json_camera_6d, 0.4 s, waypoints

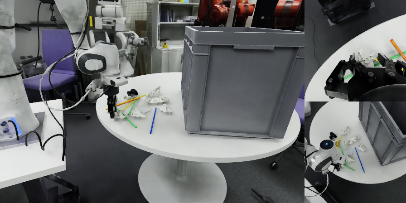R -196 65 916, 0 91 41, -6 -41 91, 65. Camera 458, 0 -91 -41
{"arm": {"position": [-0.196, 0.065, 0.916], "rotation": [-0.998, 0.024, -0.060, -0.065, -0.407, 0.911], "gripper": 0.065}}

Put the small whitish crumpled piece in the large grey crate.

{"arm": {"position": [-0.195, 0.064, 0.916], "rotation": [-0.998, 0.024, -0.059, -0.064, -0.407, 0.911], "gripper": 0.007}}
